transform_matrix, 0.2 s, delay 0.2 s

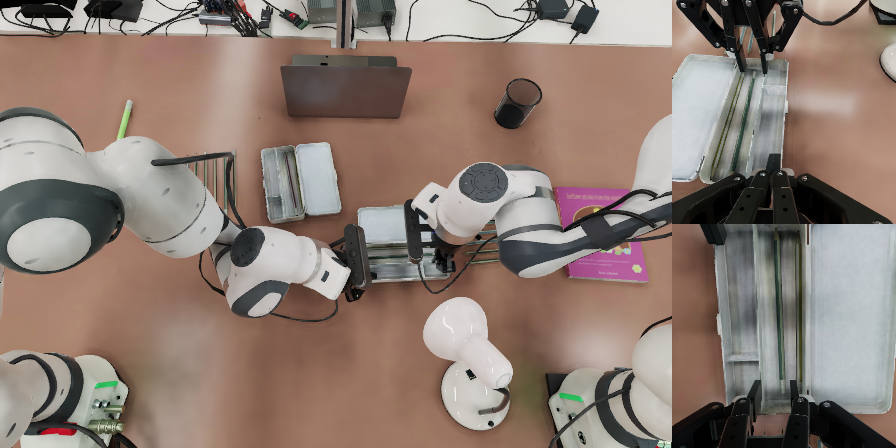R 311 -215 40, 3 0 -100, 100 8 3, 32. L 251 -66 40, 9 -66 -74, -99 -13 0, 0. Camera -23 14 965, 39 0 -92, 3 -100 1
right matrix: -0.077 0.996 0.034 0.311 0.997 0.077 -0.003 -0.215 -0.006 0.034 -0.999 0.040; gripper: 0.032
left matrix: 0.092 -0.992 0.090 0.251 -0.738 -0.129 -0.663 -0.066 0.669 -0.005 -0.743 0.040; gripper: 0.000

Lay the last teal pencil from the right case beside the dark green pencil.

right matrix: -0.113 0.994 0.000 0.317 0.994 0.112 -0.003 -0.205 -0.003 -0.001 -1.000 0.043; gripper: 0.031
left matrix: 0.100 -0.992 0.080 0.249 -0.749 -0.128 -0.650 -0.062 0.655 0.005 -0.756 0.033
